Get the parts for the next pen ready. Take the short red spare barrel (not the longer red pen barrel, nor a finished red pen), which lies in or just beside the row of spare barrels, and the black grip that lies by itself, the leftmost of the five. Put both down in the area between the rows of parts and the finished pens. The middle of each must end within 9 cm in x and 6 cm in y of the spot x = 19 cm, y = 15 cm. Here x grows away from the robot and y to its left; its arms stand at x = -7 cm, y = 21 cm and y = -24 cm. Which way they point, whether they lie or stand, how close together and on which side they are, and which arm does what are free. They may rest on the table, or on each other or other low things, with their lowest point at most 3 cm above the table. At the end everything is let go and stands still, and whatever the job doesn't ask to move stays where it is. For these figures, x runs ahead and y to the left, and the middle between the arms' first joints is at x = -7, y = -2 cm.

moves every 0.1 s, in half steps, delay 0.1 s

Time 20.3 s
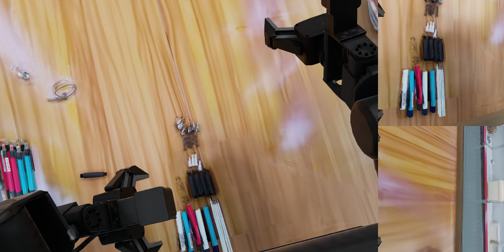C579 R545689341471559575594503534107e583652220 L488705255550586512522501402106e400624203

L543510470502494480500
L523508480500496490500
L521504486502498490500
L525502489502498488500
L522506484502498490500
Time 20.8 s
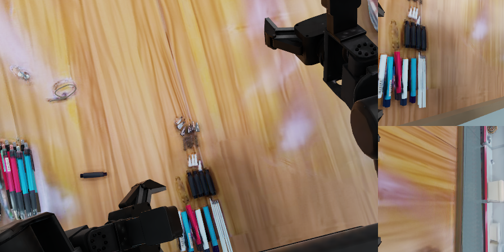C579 R545689341471559575594503534107e583652220 L497706251561577517525501403106e401625198

L519506488502498492500
L517504487499498494500
L515502489501498494500
L515502489501498494500
L515504489501498494500
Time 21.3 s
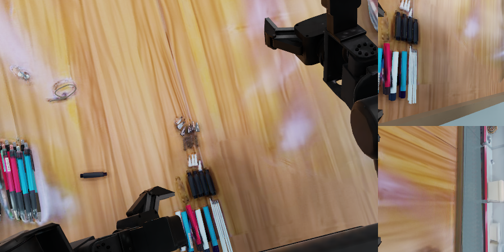C579 R545689341471559575594503534107e583652220 L501706249566573519528501404106e402626196

L514504491501500494500
L508504491
L503502496
hold
hold
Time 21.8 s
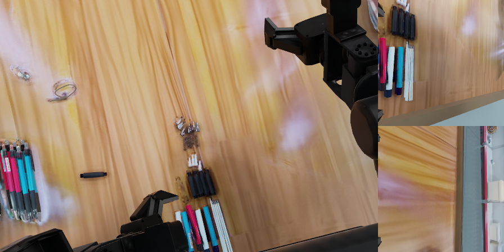C579 R545689341471559575594503534107e583652220 L503707248568571520528500404106e403627195

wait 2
L516510501500498500491
L527518506500498500491
L529520506498498500493
L517514506
L507516504
L500518500
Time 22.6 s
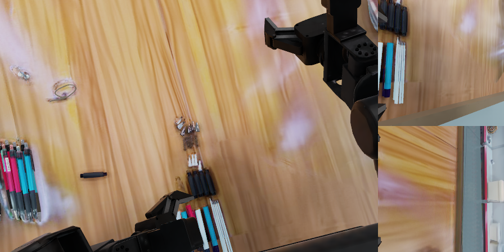C579 R545689341471559575594503534107e583652220 L508711249568571521529500404097e408632195

L500516500
L500514500
L500514500
L500512500
L500508500
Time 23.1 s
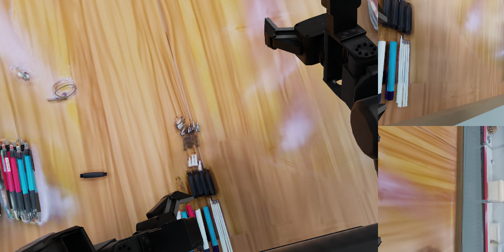C579 R545689341471559575594503534107e583652220 L508715249568571521530500404097e409633195

L500506500
L500506502
L500504500
hold
hold
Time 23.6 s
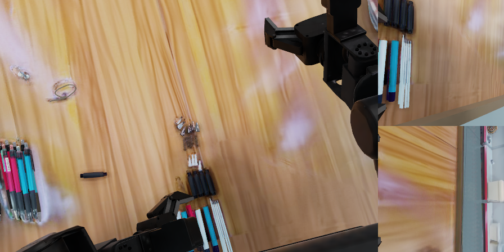C579 R545689341471559575594503534107e583652220 L508716249568571521529500404097e410633195

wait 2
L500500502500500500460
L500500502500500500460
L500500502500500500460
L500502500500500500460
L500502500500500500460
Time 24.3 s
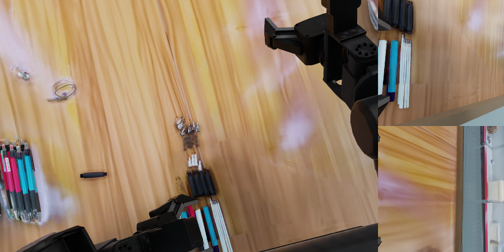C579 R545689341471559575594503534107e583652220 L508716249568571521529500404083e409633195

L498502500500498500460
L498490500
L498480500
L500462502
L498452502
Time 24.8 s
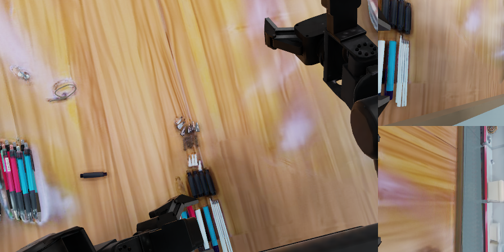C579 R545689341471559575594503534107e583652220 L508713249568571521530500405083e409633195

L500468502
L500490502
hold
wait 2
L474494517
L450492535
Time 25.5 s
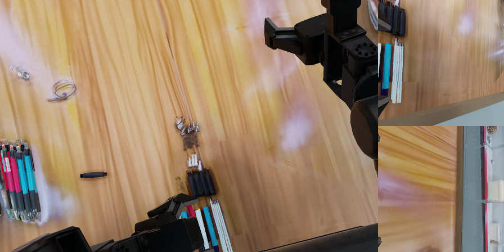C579 R545689341471559575594503534107e583652220 L508708249568570521530499405083e407630195

L435492546
L437494548
L437496548
L459498530
L459502530
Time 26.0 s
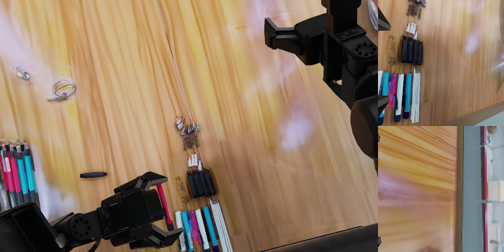C579 R545689341471559575594503534107e583652220 L494706259568571521530499405083e401625197

L450502536
L433504547
L459502530
L466510528
L464516527
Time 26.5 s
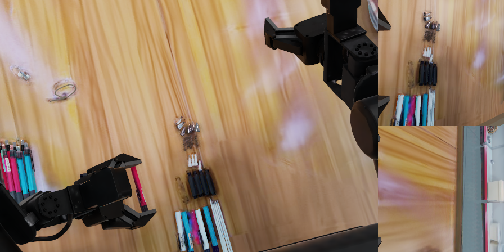C579 R545689341471559575594503534107e583652220 L482707266568570520530499405083e399622199

L459520530
L468516524
L477512520
L487506514
L492508509
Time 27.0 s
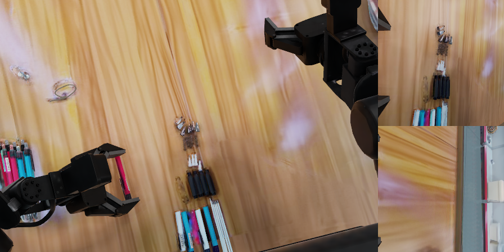C579 R545689341471559575594503534107e583652220 L475711271567571521530499405083e399623201

L494512507
L494514507
L495514505
L497512504
L498512502
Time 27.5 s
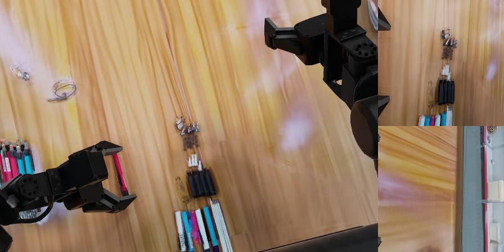C579 R545689341471559575594503534107e583652220 L474715273567571521531500405083e401625201

L500512500
L500508500
hold
hold
hold
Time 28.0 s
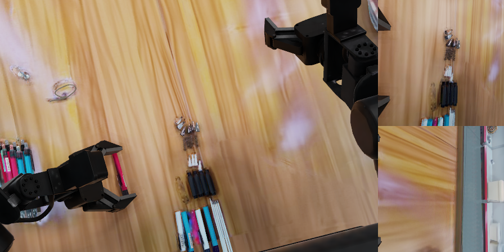C579 R545689341471559575594503534107e583652220 L473716273568570521531500405083e401626202

L500500498500502500524
L500500498500502500524
L498480500500500500521
L494460499500500500507
L477440495
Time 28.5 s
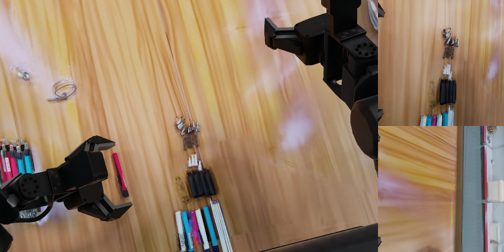C579 R545689341471559575594503534107e583652220 L473714272568571520530499404106e400623201

L463430490
L446432487
L438436483
L461464490
L488488498
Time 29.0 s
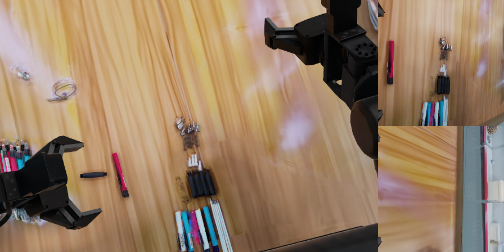C579 R545689341471559575594503534107e583652220 L462698269568571521530499405106e392608198

L504496499
L502496500
hold
hold
hold
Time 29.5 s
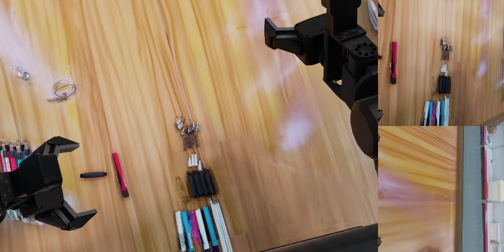C579 R545689341471559575594503534107e583652220 L462698269567571520530499404106e391607198

hold
hold
hold
hold
hold
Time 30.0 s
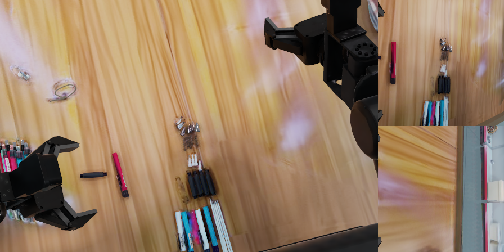C579 R545689341471559575594503534107e583652220 L462697269568571521530500404106e391607198

hold
hold
hold
hold
hold
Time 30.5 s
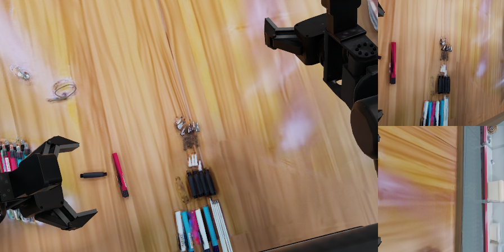C579 R545689341471559575594503534107e583652220 L462697269568571521530500404106e391607198

done
